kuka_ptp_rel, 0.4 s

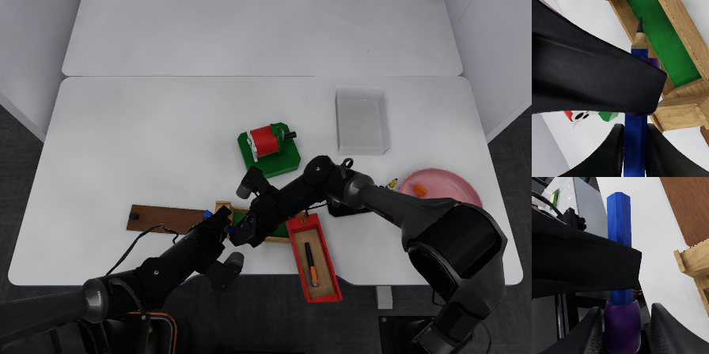R joints 38 110 -62 66 54 -67, 199 53 138, -30 73 -62, 75 -22 -62, 33. L joints -60 75 -26 80 24 1, 214 86 151, 64 -35 -69, -46 54 -71, 13. Camera -4 -4 876, 41 0 -91, 0 -100 0

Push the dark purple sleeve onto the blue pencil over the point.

R: PTP_REL {A1 -8.55, A2 -7.57, A3 7.68, A4 -1.65, A5 2.84, A6 -1.96}
R: GRIP(32.7)
L: PTP_REL {A1 2.97, A2 4.22, A3 -6.07, A4 -19.85, A5 -1.23, A6 15.38}
L: GRIP(0.0)
